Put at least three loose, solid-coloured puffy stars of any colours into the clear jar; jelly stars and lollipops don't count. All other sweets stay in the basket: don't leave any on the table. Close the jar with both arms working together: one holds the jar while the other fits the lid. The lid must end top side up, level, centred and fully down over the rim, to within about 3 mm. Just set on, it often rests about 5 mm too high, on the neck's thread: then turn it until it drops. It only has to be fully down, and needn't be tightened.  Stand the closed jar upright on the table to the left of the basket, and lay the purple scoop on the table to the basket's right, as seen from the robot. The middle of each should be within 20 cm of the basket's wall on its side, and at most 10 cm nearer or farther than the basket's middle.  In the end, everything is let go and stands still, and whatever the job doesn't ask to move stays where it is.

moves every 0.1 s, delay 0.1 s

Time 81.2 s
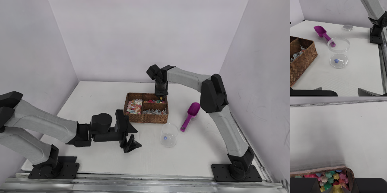C541 R525651423514583555598494483015 L492645346590533527529499404073

R496492492
R497492491
R496492491
R497492491
R497492491
R496492491
R496491491
R496491491
R496491491
R496491491
R496491491
R496491491
R496490493
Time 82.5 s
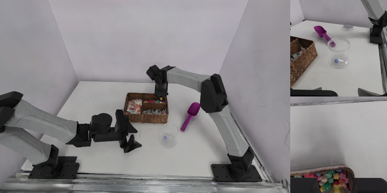C541 R525652422514583554598494484015 L492645346590533527529499404073

R497489496
R498491498
R500495499
R500497499
R500498499
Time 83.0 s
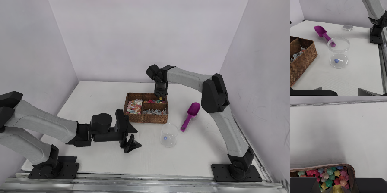C541 R524650421513582555599495485015 L492645346590533527529499404073

R500497499
R500498498
R500497499
R500497499
R499497499
R499497499
R499497499
R499497499
R503488491499501500500
R507480482
R507467469499500501500
R505457461500499502500
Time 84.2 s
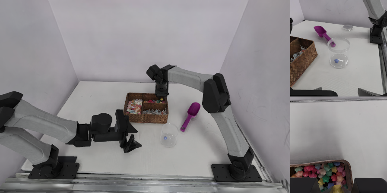C541 R526648418514583553599492485015 L492645346590533527529499404073

R502465457498498503500
R501478457496497504500
R503493457494496503500
R504501455491496502500
R503501453491495503500
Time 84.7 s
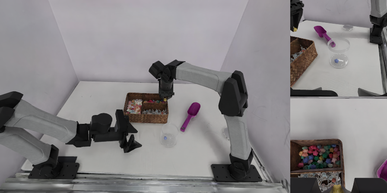C541 R528636401510585552599494492015 L492645346590533527529499404073

R501498453491495504500
R501496453491495504500
R501496453491494504500
R502498453491495503500
R502501452491495503500
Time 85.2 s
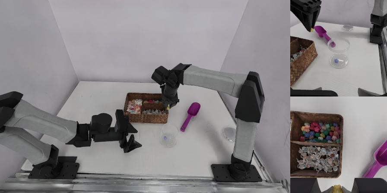C541 R530634383504589545600495501015 L492645346590533527529499404073

R502503455492496503500
R502504459493497502500
R502508466495499501500
R501512474496501501500
R501514480497502501500
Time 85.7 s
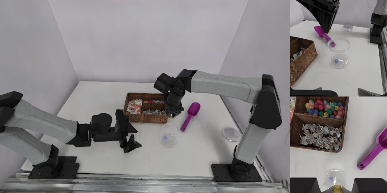C541 R531635367500592539600496509015 L492645346590533527529499404073

R499512485498503501500
R499509487498502501500
R499507489
R499504493
R497503493
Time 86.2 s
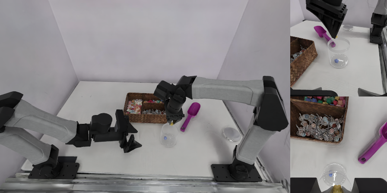C541 R531639362500593538599496509015 L492645346590533527529499404073

R495503493
R494503492500501502500
R495503493
R497503495
R499502498
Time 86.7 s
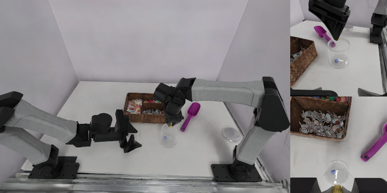C541 R530639360499593538599497510015 L492645346590533527529499404073

hold
hold
hold
hold
R500504500
R500506500
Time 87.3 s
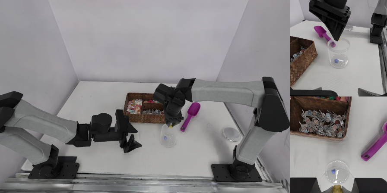C541 R529640359499593538600498509015 L492645346590533527529499404073

R501517500
R502526500499501499500
R504534498498502497500
R505537498497502496500
R504530499498502496514
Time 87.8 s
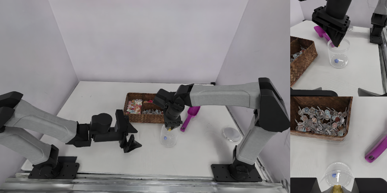C541 R529647359497592538600500508015 L492645346590533527529499404073

R505524499497501495509
R504516499498501496500
R502512500498501497495
R498497503500501500500
R493483505501500502500
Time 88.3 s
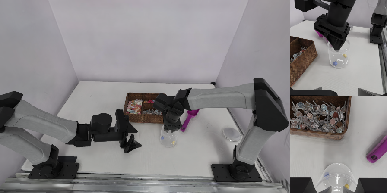C541 R530652359499593538600499507023 L492645346590533527529499404073

R494466506
R492449508502500504500
R490453522505501504505
R492464533506502502505
R494480543508503500510
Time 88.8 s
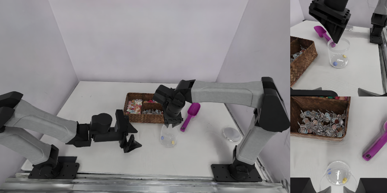C541 R529640360498592539600500506025 L492645346590533527529499404073

R497493550509503498508
R497501552510502497505
R497502553510502497507
R498500553511502497507
R498500554511502497505
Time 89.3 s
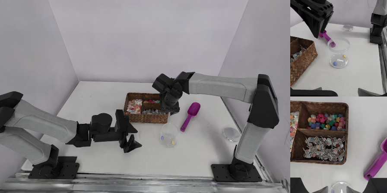C541 R527637377497587549600502501039 L492645346590533527529499404073

R499501554511502497507
R500501555511503497507
R501502554510503496505
R500502554510503496507
R500502553510503496507
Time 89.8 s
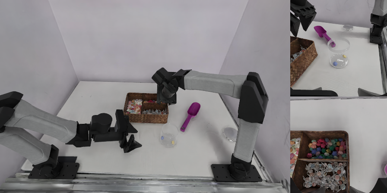C541 R525637396499579562600504497049 L492645346590533527529499404073

R501502548509502496505
R502502539507502496500
R501505533505501496500
R499507529504501496500
R498509526503501496500
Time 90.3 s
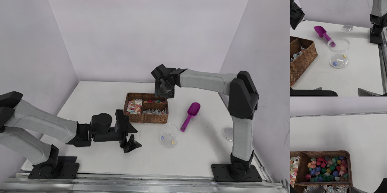C541 R524637410501572569600504495055 L492645346590533527529499404073

R499509524502501496500
R499508522502501497500
R500506521502501497500
R500506520502501497500
R500508518501501497500
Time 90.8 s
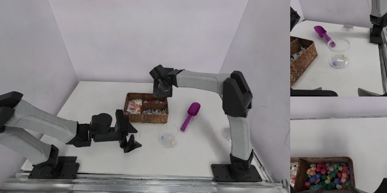C541 R523639414502570571600502494055 L492645346590533527529499404073

R501510516501500496500
R501510515500500496500
R502508513500501497500
R502506512
R503505511
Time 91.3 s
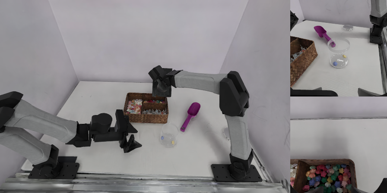C541 R522641416503570571600501495055 L492645346590533527529499404073

R503505511
R503505511
R503505511
R503505511
R503504509
R501502505
R500500502
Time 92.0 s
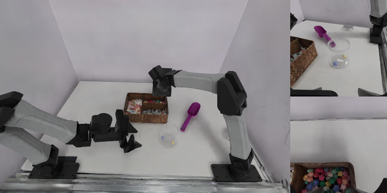C541 R523642419505570571600500493055 L492645346590533527529499404073

hold
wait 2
R499503502
R498507504499500498500
R497516508498500497495
R497524512497501496495
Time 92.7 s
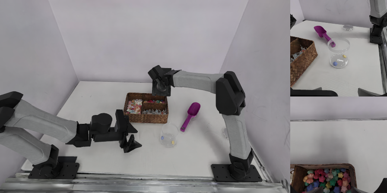C541 R522643420505570571600499493054 L492645346590533527529499404073

R498531514496502495495
R499532514496502495495
R500523509498501497495
R500518507499501497495
R499514508499501498495
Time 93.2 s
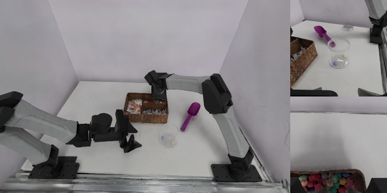C541 R521654424511573568599493492041 L492645346590533527529499404073

R498515509499501498495
R500516506499501498495
R502512504499501498495
R501509503499501499495
R500507504
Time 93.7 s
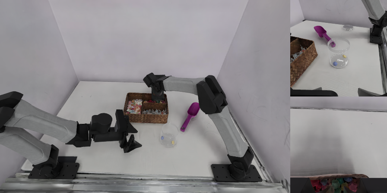C541 R521660427513573567599491491026 L492645346590533527529499404073

R500508504
R500511503499501499500
R500509502
R500506502
R499502502500501501500
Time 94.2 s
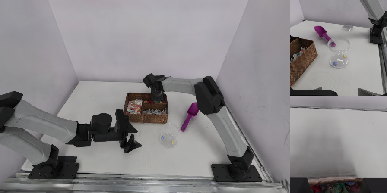C541 R521662428514573567599490490028 L492645346590533527529499404073

R500502501
R500502500
R500502500
R500502500
R500502500
R500502500
R500502500
R500502500
R500502500
hold
R500504499499500500495
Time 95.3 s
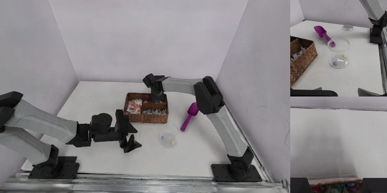C541 R521662429514573567599490490028 L492645346590533527529499404073

R501507498499500499495
R501506498499500499495
R501506498499500499495
R501505498499500499495
R501505498499500499495
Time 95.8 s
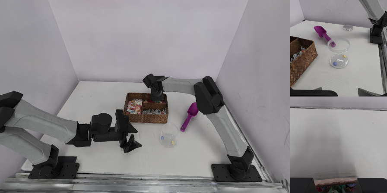C541 R520662429514573567599491489017 L492645346590533527529499404073

R501505497498499499495
R501505497498499499495
R501505497498499499495
R501505497498499499495
R501505497498499499495
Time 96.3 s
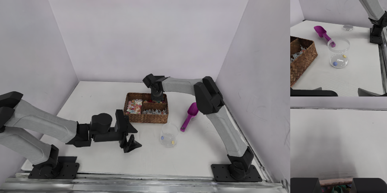C541 R520662429514573567599491489013 L492645346590533527529499404073

R498486499501499501508
R495467500504498504500
R495456497506498505500
R495445495507498507500
R498443491507498506500
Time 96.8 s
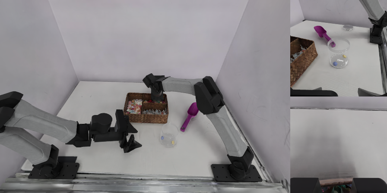C541 R520661429514573567599492489013 L492645346590533527529499404073

R503449487506498505500
R505468486503498503500
R505483487
R502492490500498500500
R500493492
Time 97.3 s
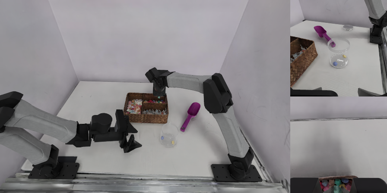C541 R522651427511571570599495488013 L492645346590533527529499404073

R498492494501498501500
R498491494
R498490495
R498491495
R498491495
R498490495
R498490495
R498490495
R498491495
R498491495
R497490495
R497489495
R497489496
R497489496
R499479490
R501469484501499502500
R503455470500499502500
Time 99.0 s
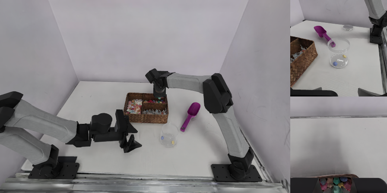C541 R523652426513572569599494489013 L492645346590533527529499404073

R502444459500498503500
R499451453498497505500
R498464452496496506500
R499479451493495506500
R499490463494496504500
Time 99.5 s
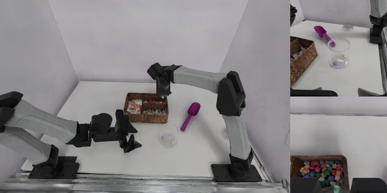C541 R526637411511575565599493492013 L492645346590533527529499404073

R499492462493496504500
R500490457492496505500
R502488449490495505500
R498486460493496506500
R498487460493496506500
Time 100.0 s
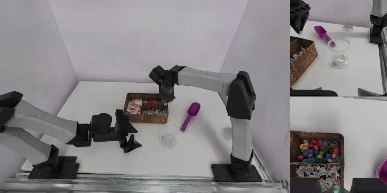C541 R528637396507583556600492498013 L492645346590533527529499404073

R501490457492496505500
R503491449490495504500
R500490460493496505500
R500491459493496506500
R503494456492496505500
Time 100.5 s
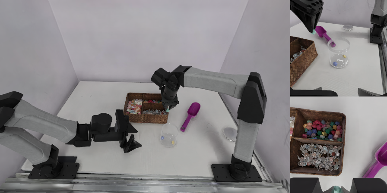C541 R529635382503589546600495504013 L492645346590533527529499404073

R505495451491496503500
R501494464494497504500
R499500471497499504500
R500505475498500503500
R500507475
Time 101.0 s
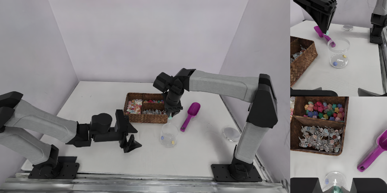C541 R530635369501592539600496508013 L492645346590533527529499404073

R499505478499500503500
R499502482499500503500
R499500485500500503500
R498499486500500503500
R498499486501500504500
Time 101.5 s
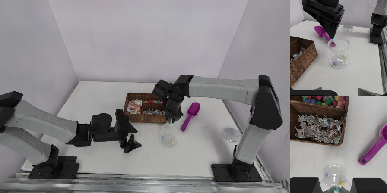C541 R531639364502593536599495509013 L492645346590533527529499404073

R497499487501500504500
R497499487502500504500
R497498490502501504500
R498496492502501503500
R500494495502501503500
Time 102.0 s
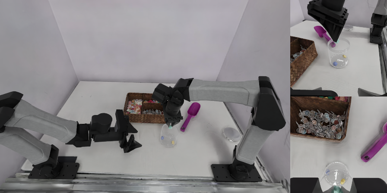C541 R530641360501593536600496509013 L492645346590533527529499404073

R500494496502500503500
R500494496502500502500
R500494496502500502500
R500494496502500502500
R500494496502500502500
R500494496502499502500
R501495497
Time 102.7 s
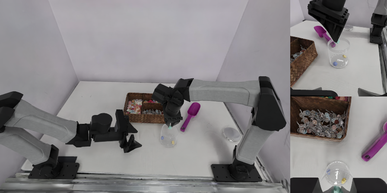C541 R529641360500593536600497508013 L492645346590533527529499404073

R502497499
R502499499
R502500499
hold
hold
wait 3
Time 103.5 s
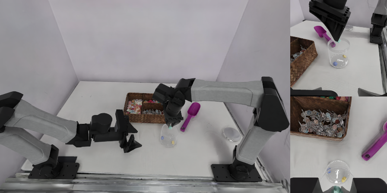C541 R529640359499593537600498509013 L492645346590533527529499404073

hold
hold
hold
hold
R500504500
R500508500
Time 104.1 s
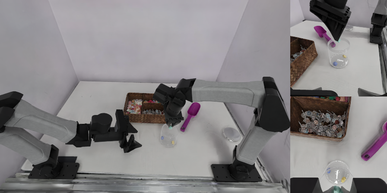C541 R529640359499593538600498509013 L492645346590533527529499404073

R501520500499501499500
R502531500498501497500
R503535499498501496500
R504537499498501495500
R505530499498500495514
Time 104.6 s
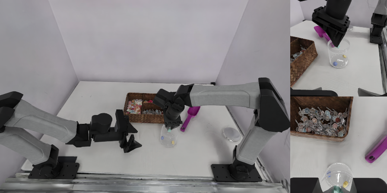C541 R529647360497592539600500508013 L492645346590533527529499404073

R505521498498500495512
R502512499498500497506
R500509500498500497500
R498494501499500499500
R495479502500500501500
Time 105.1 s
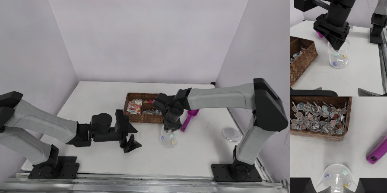C541 R530652359499592538600498508023 L492645346590533527529499404073

R491466505502500504500
R490454510503502506500
R498449510504504505500
R500459510503504504500
R513476510504507502500
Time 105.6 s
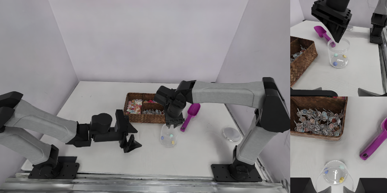C541 R531640359500592538600497507023 L492645346590533527529499404073

R527491508504511499500
R536498507503513497500
R543503507503515495540
R545506508505517496540
R544505509505517496534
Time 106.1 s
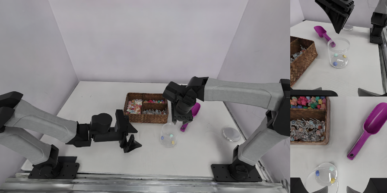C541 R541637360505590543600497495048 L492645346590533527529499404073

R545504509506517497515
R545504510506518497506
R544505509506517496500
R543505510506517496500
R545505509507518496500
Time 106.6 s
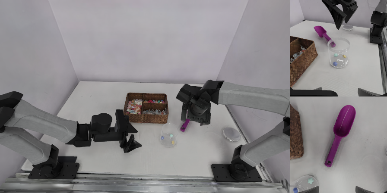C541 R559638362518586548596495473072 L492645346590533527529499404073

R543505509506517497500
R543504509507517497500
R543505509506517497500
R543505507506516496500
R543505507505516496500 L502506501
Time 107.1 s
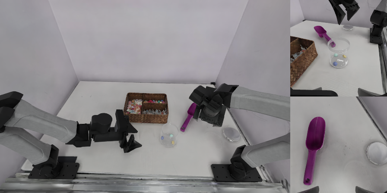C541 R576640364531581550588495452072 L492645346590533527529499404073

R545505506505515496500 L504510501
R544505506504514495500 L504516502
R545505504504514494500 L509517503500500500500
R546505504503514494500 L515511506501500497500
R545505503502513494500 L517509507501500495500
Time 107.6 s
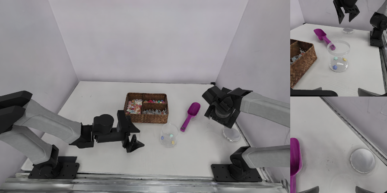C541 R593642367544575549574500433072 L496645347592528528529499404073

R544507501502513495500 L522506508502499494500
R541509498501511495500 L526502509502499493500
R536510496499509495500 L525501509502500494500
R524513492498506496500 L521503508501500496500
R515516489497503497500 L517507506
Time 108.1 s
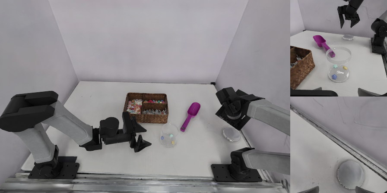C541 R608645368555570545560504420072 L504647350594519529529499404073

R510517487497502498500 L514509506
R508514490498502498500 L512508505
R507510493498502498500 L510505505
R504508494 L508501504501499498500
R503508494498500499500 L508498504
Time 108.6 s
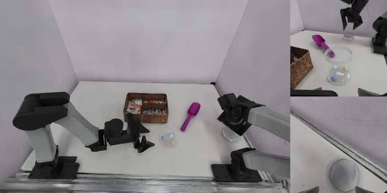C541 R610650364558569544559502419072 L507650351594518529529499404073

R501508494 L507498504501500498500
R500509493 L507498503
R499509494497499500500 L507498503501500498500
R500507496 L507499504
R500504498 L506500504
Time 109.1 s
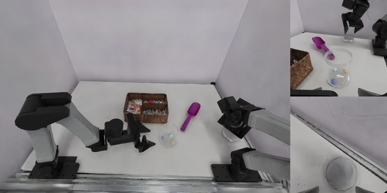C541 R611653362558569543559501419072 L508649351594516529529499404073

R500503499 L505501503
R500503498 L505500503
R500503498 L505500503
R500503498 L505500503
R500503498 L505500503
R500503498 L505500503
R500503498 L504500503
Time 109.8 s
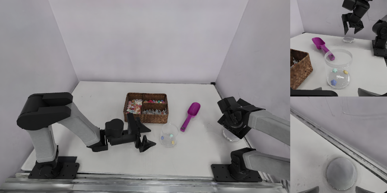C541 R611653362558569544559502419072 L509649351595515529529499404073

R500503498 L502499502
R500503498
R500503498
R499503499
R499502499
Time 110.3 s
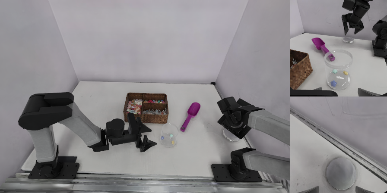C541 R611653362558569543559501419072 L510649351595515529529499404073

hold
hold
hold
hold
R499506498 L503501501
R499511497 L506502502
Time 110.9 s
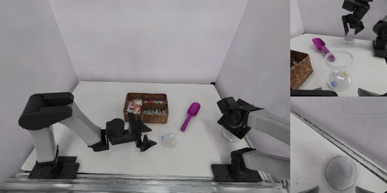C541 R611653362558570543559500419072 L510649352595515529530499404073

R500524492498501500500 L514504505500500499500
R499533490497501499500 L520506507
R501531491497502499500 L524507509500499499500
R504524496499503500500 L525506508500500498500
R505513502501504500500 L522507507
